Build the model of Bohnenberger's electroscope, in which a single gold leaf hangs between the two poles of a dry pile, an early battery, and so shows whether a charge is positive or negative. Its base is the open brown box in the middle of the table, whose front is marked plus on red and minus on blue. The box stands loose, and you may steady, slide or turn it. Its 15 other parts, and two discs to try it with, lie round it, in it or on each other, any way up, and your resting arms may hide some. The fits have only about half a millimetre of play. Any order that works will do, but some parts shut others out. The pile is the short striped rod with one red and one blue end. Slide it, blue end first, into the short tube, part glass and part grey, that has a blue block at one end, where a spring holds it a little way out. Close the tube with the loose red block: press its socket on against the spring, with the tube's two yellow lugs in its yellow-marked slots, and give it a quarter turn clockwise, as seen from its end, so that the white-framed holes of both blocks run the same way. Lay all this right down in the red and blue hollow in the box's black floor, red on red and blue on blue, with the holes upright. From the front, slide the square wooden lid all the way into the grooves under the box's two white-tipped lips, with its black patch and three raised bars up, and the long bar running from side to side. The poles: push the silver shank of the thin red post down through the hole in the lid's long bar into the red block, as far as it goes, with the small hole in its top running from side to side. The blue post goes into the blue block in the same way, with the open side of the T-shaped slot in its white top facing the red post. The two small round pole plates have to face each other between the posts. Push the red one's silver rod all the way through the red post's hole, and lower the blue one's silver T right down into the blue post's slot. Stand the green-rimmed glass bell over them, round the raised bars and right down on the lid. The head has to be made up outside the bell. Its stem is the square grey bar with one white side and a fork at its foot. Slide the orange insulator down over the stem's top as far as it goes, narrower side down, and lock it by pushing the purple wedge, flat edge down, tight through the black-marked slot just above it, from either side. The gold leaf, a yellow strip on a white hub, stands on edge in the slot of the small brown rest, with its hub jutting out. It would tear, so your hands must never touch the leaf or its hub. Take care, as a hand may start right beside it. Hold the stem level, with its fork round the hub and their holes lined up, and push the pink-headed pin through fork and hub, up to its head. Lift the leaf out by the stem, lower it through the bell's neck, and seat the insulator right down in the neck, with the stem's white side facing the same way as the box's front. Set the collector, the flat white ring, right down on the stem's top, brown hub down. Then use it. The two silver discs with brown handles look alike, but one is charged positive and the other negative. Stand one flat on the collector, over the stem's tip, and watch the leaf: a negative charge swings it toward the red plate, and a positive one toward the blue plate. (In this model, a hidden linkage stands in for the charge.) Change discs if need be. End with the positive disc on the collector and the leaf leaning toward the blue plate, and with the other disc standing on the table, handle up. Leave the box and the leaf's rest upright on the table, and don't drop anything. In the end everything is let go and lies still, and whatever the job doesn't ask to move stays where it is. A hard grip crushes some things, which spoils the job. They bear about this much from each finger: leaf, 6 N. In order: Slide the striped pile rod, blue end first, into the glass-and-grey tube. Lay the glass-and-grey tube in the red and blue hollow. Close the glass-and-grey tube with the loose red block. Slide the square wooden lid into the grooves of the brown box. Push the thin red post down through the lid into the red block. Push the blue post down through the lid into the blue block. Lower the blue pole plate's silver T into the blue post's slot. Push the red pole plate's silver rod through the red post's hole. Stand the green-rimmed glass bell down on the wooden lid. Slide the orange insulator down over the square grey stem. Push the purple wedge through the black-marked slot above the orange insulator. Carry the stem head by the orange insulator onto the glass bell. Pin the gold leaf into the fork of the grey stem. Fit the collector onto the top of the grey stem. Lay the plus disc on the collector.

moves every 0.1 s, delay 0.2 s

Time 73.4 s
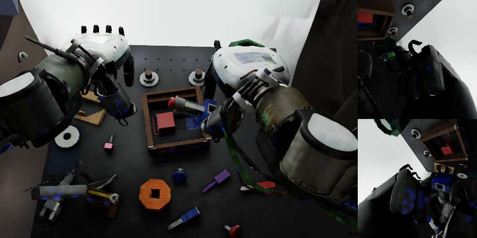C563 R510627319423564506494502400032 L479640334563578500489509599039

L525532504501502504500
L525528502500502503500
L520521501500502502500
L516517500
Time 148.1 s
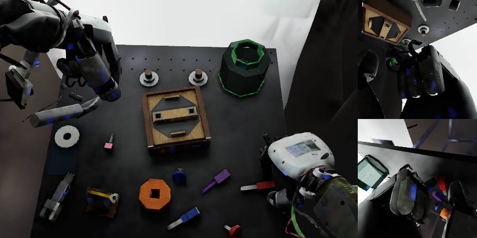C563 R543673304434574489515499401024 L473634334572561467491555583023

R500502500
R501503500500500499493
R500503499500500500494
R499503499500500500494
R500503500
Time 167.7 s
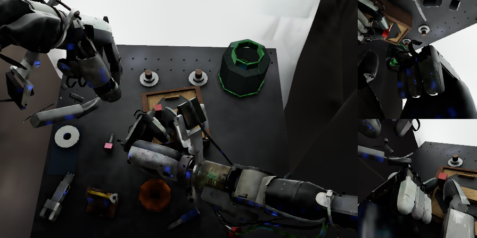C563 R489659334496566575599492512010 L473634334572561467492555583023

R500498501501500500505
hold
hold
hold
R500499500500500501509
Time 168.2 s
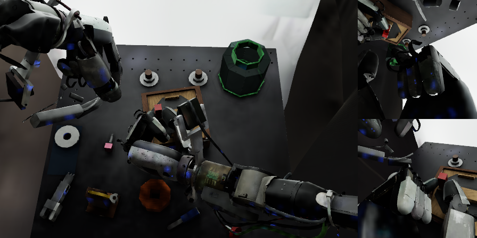C563 R489658334496566575599492512010 L473634334572561467492555583023

R500499499500500500509
R501499499500500500515
R501500498499500500513
R500500499500500500511
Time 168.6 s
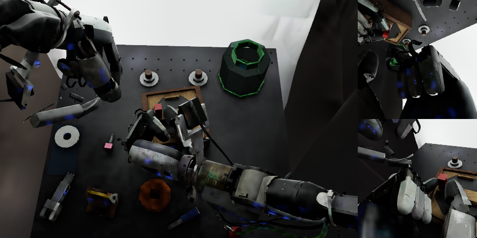C563 R489658334496566575599492512016 L473634334572561467492555583023

R498500498500499500507
R498501498499499500506
R498500498500500500505
hold
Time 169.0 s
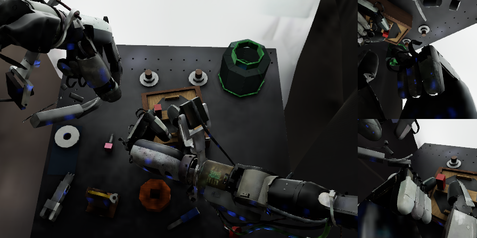C563 R489658334496566575599492512022 L473634334572561467492555583023

R498501498
R498501499
hold
hold
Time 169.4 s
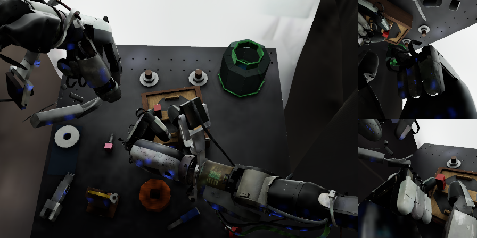C563 R489657334496566575599492512023 L473634334572561467492555583023

hold
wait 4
R499497499
R497495499
R497487500
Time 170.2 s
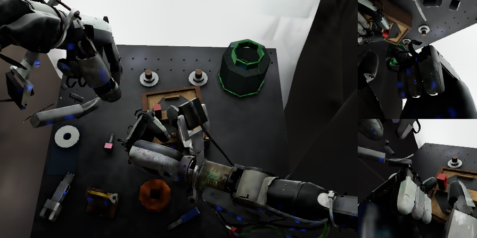C563 R489658334496566575599492512023 L473634334572561467492555583023

R498481500
R501479499498501501506
R504481498496502502506
R506489493492503505505
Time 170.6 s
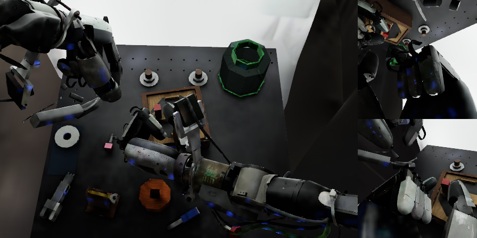C563 R487653333496566575599492513023 L473634334572561467492555583023

R508496490488505507500
R509501487485506508500
R509502485484506508500
R509502485484507508500
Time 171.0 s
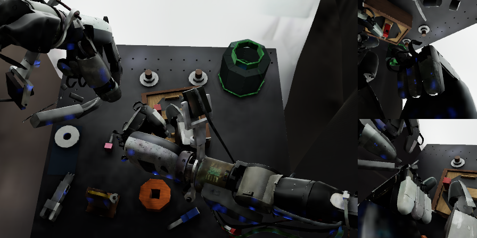C563 R489651330494575566600501508025 L473634334572561467492555583023

R509502486484507508500
R508502485484507508500
R509502486485508508500
R509502485484508508500
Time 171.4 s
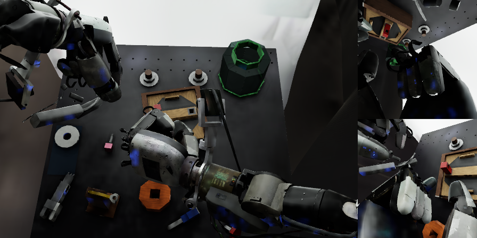C563 R491653324490587548599513497025 L473634334572561467492555583023

R509502485484508508500
R509502486485508508500
R509502486485508508500
R509503486484509507500
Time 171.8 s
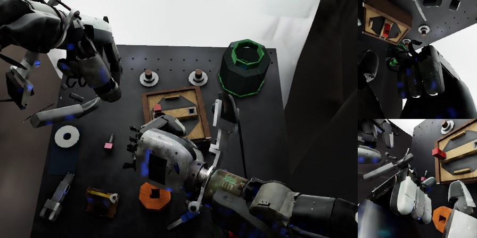C563 R494655318484594529596522482025 L473634334572561467492555583023

R509503485484509507500
R508503485484509507500
R509503486485509507500
R509503486485509506500
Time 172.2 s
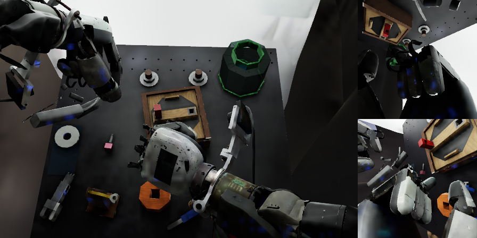C563 R496657312476596510590526466025 L473634334572561467492555583023

R509503486485510506500
R509503485484510506500
R509502486485510506500
R509503487485510506500
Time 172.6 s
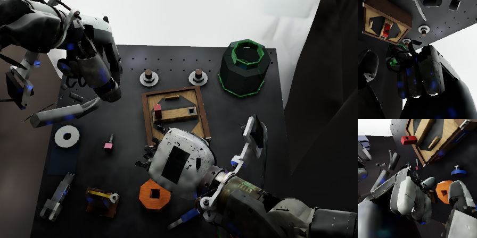C563 R499659305466594492582525449025 L473634334572561467492555583023

R509503486485511506500
R510504486485511506500
R509504486485511506500
R510504487485511504500
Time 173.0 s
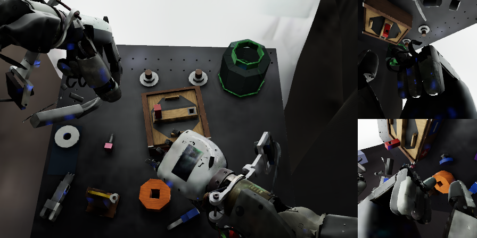C563 R501660300455587478571520433025 L473634334572561467492555583023

R510505486485511504500
R509504486485511505500
R509505487486511504500
R508504492491508502500
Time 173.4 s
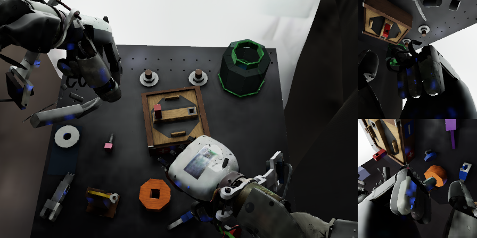C563 R503661294445577468559510420025 L473634334572561467492555583023

R506505495495505501500
R504507496496504501500
R504509496496503500500
R504508498497502500500
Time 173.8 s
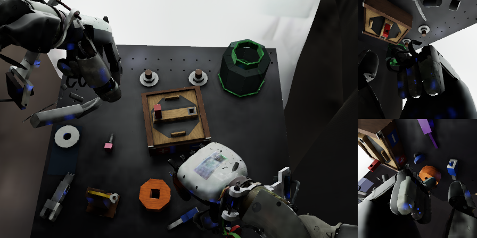C563 R505663290438570465551502414025 L473634334572561467492555583023

R502508499
R503509500
R502509500
R501506500
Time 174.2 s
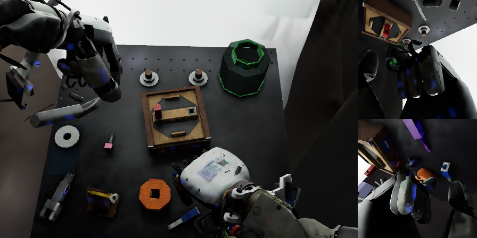C563 R505666289437568464549500413025 L473634334572561467492555583023

R501503501
R501501501
R502501501
R501501501
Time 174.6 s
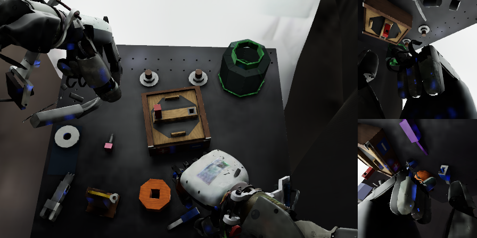C563 R505667289437569464549499413025 L473634334572561467492555583023

R501501501
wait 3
R501503501
R501506501501500499500
R501508501
R499507500
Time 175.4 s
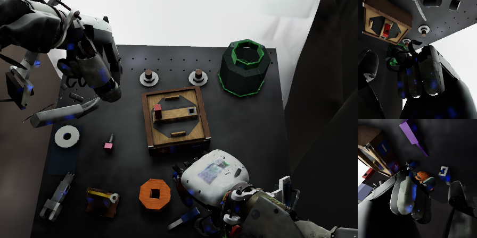C563 R506668289437569464549499413025 L473634334572561467492555583023

R499507500
R499506500
R500506500
R500506500
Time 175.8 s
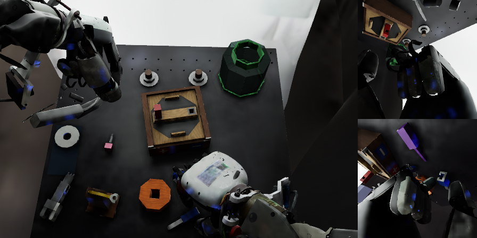C563 R506671289438570465549500413025 L473634334572561467492555583023

R500504500
R500502500
hold
hold
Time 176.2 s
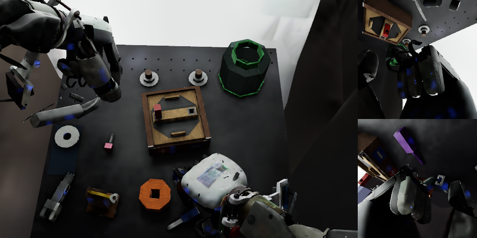C563 R506673289438570465549499413025 L473634334572561467492555583023

R500501500501499500496
R499502499
R500502499500500499493
R500502500500500500494
R499502500500500501494
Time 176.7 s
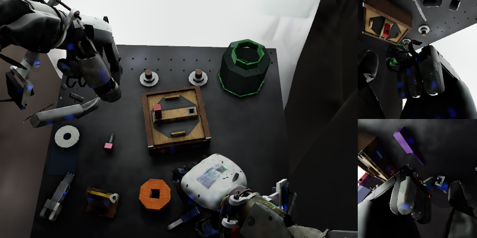C563 R506673289438570465550500413024 L473634334572561467492555583023

R500503500
R500504500
R500505500
R500504499
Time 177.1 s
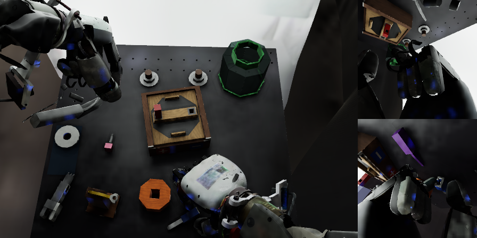C563 R506673290437570465549500413018 L473634334572561467492555583023

R500500500
hold
R500499500
hold
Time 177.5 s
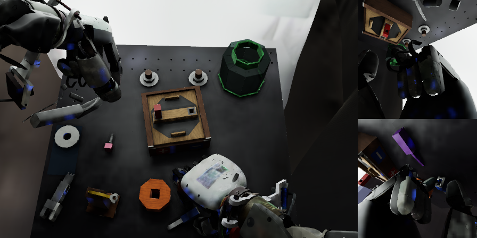C563 R506673290437570465549501413018 L473634334572561467492555583023

hold
R500500500500500501493
R499501499500500501493
hold
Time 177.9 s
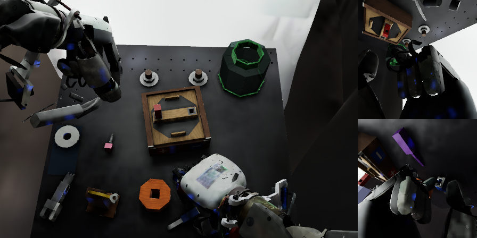C563 R505673290437570465549500413017 L473634334572561467492555583023

hold
hold
hold
hold
R499502499500500500491
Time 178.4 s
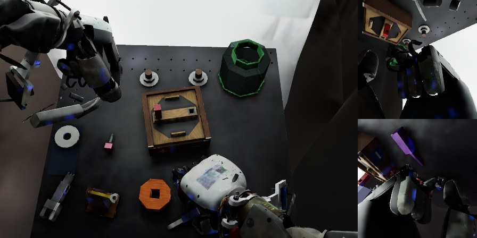C563 R505674289437569465549501413012 L473634334572561467492555583023

R499502499500500500491
R499501499500500500493
R500501499500500499493
R500501499500500499493
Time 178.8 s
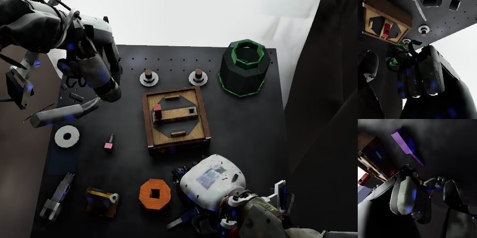C563 R505674290436569466549501413011 L473634334572561467492555583023

hold
hold
hold
R501501499
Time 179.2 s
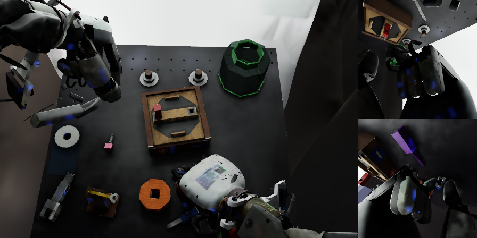C563 R505674290437570466549501413011 L473634334572561467492555583023

R500500500
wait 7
R500496500
R500493500
R500485502502499501493
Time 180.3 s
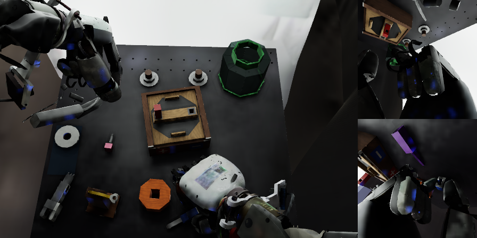C563 R505674290437570466549501413011 L473634334572561467492555583023

R500478504504499501493
R499474511510497501493
R499474516514495501493
R499476519517493500493
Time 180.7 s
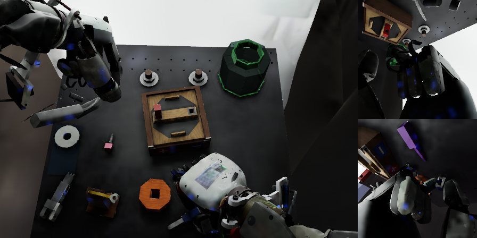C563 R506670290439572466551502414011 L473634334572561467492555583023

R500478521518493500493
R499479521518492500493
R500480521518492499493
R501481523518492498493
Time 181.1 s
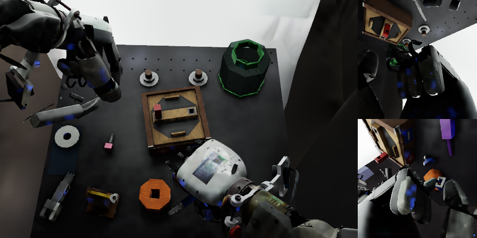C563 R505663296444579475561519423011 L473634334572561467492555583023

R501481524518492498493
R501482524518492497493
R501483523518492497493
R500483522518492497493
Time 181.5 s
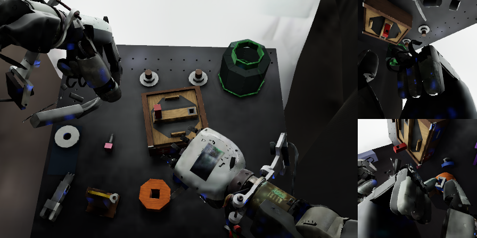C563 R505657303450586486572531438011 L473634334572561467492555583023

R500484522518492497493
R499484522518492497493
R499484522517491496493
R498485521517491495493
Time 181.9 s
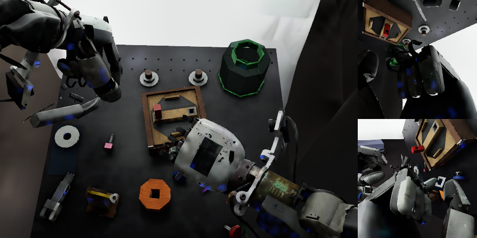C563 R506653310458591501581538455011 L473634334572561467492555583023

R498486521517491495493
R497487520516491495493
R497487520517491494493
R497487521517491494493
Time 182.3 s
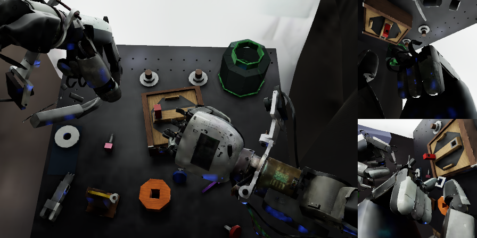C563 R506649319466593517590537477011 L473634334572561467492555583023

R497489520516491494493
R497489520515491493493
R497490519515491492493
R496490520516491491493
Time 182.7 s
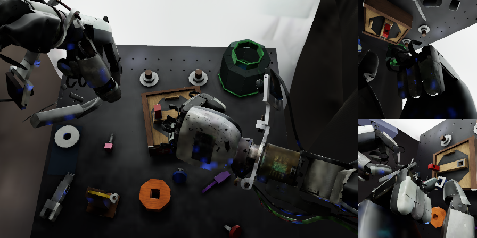C563 R506647325473591531595530493011 L473634334572561467492555583023

R496491519515491491493
R496493519514492491493
R496494517512493492493
R496495511508495495493
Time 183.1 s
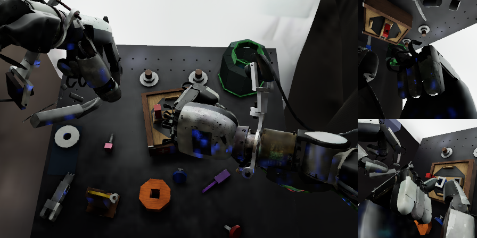C563 R506645332482587545598516509011 L473634334572561467492555583023

R496498507506496497493
R496501504504496498493
R497504503503497498493
R497503502502497498493
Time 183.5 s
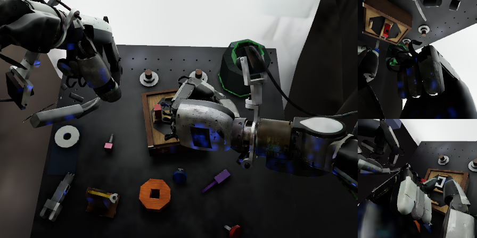C563 R506645337487583553599506515011 L473634334572561467492555583023

R497505500
R498506499
R498505498
R498502498
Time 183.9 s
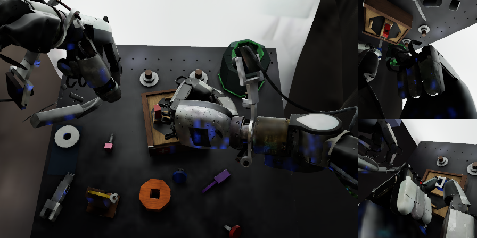C563 R506646339488582556598503518011 L473634334572561467492555583023

R497499498
R498498498
R498498498
R498498498
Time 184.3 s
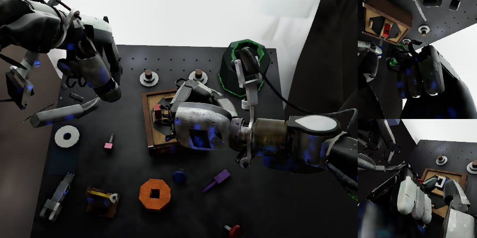C563 R506648339488582555598502518011 L473634334572561467492555583023

R499498498
R499498499
hold
hold
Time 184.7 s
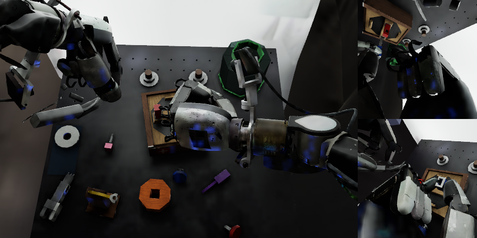C563 R505648338487582555598503519011 L473634334572561467492555583024

hold
R500503499502501499493
R499505499504501498493
R498506498
R499505498
R498502499
R498501499
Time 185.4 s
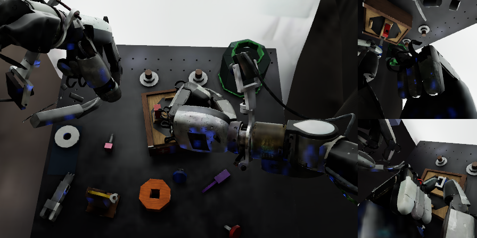C563 R505648338489580558598501518011 L473634334572561467492555583024

R498501499
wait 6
R501500501500501498493
R501501502500501496493
R501502502
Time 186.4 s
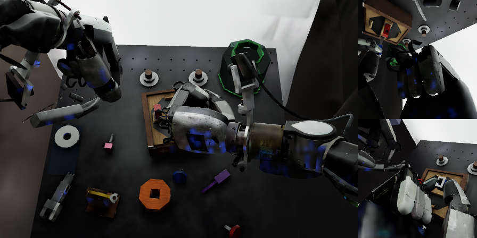C563 R505649338489581558598500518011 L473634334572561467492555583024

R501504502
R501506501
R500506500
R501505500
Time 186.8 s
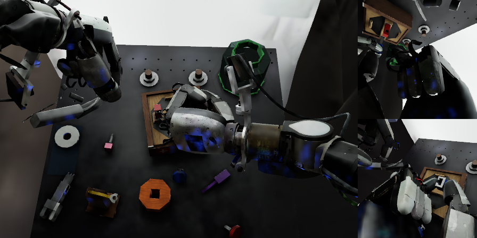C563 R505649338492581559598497517011 L473634334572561467492555583024

R500503500
hold
hold
hold
